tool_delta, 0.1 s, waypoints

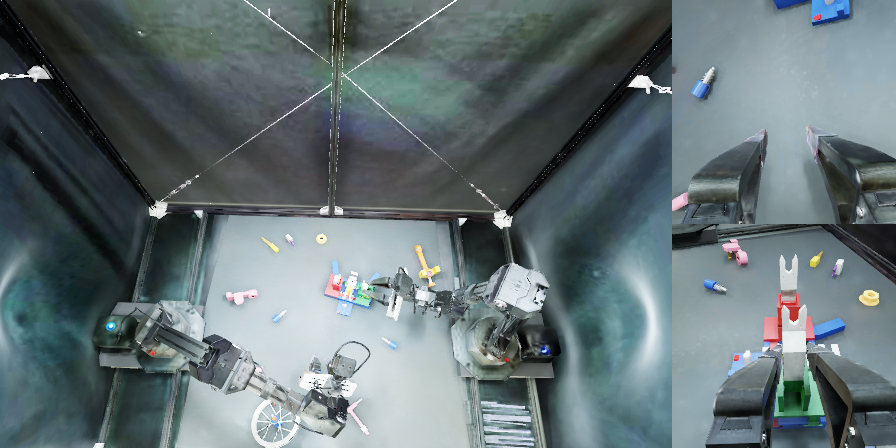R 123 1173 343, -92 27 28, 29 0 96, 16. L -11 1206 145, -16 62 77, 90 41 -15, 31. Camera 1269, 2 90 43, 100 -3 0

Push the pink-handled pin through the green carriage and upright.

R499500500501500500484 L496475505491481529509
